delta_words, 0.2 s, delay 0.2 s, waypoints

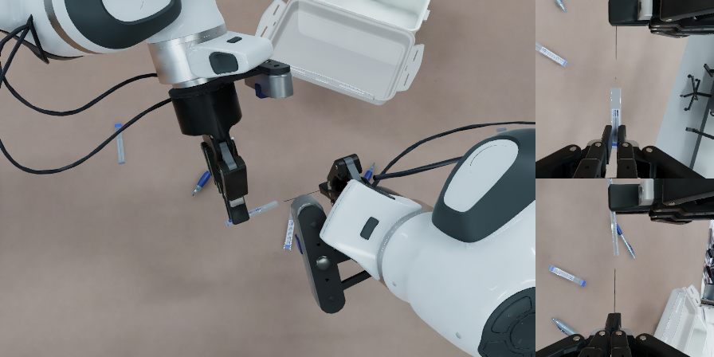R 89 636 290, -29 72 63, -24 -69 68, 1. L -31 628 253, 24 71 -66, 29 -70 -65, 10. Camera 799, 1 90 43, 100 -1 0

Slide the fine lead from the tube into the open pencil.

R right 2 up 4 away 4 tipaway 1 close 1 L near 1 tipaway 0 close 1
